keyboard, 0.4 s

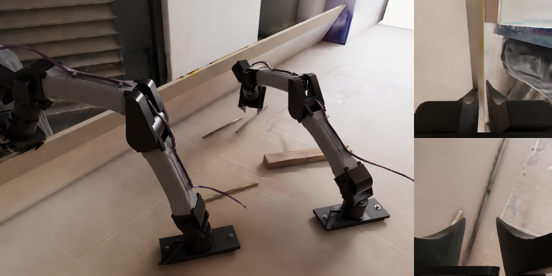R 193 689 1210, 22 74 63, 96 -3 -29, 52. L -458 498 652, -51 86 -1, -69 -41 59, 10. Camera 746, 0 57 82, 100 0 0

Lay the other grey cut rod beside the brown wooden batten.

R> w1 L> x10
